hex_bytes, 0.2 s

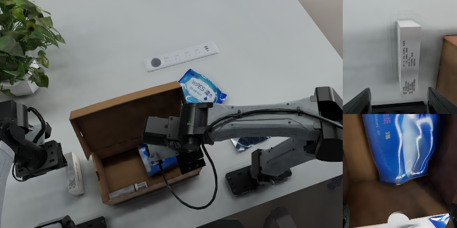R 31 709 228, -4 98 18, -34 -19 92, 98. L -321 697 168, 7 100 2, 95 -7 31, 56. Camera 827, 0 91 42, 100 0 0

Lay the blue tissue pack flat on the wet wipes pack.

80E7FF7FD80480680F0008008008008008008006DE
